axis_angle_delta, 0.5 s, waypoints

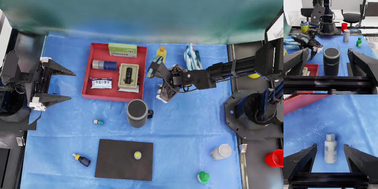R 117 -118 24, 25 30 -92, 89 -44 10, 46. L -9 185 301, -3 -100 -6, -100 3 -1, 69. Camera -272 -29 942, 35 0 -94, 3 -100 1

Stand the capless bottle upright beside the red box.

right position: 0.0 -0.4 1.5; rotation: -0.90 -0.07 -0.43 1.7; gripper: 4.6
left position: 0.0 0.0 0.0; rotation: -0.48 0.83 0.28 0.1
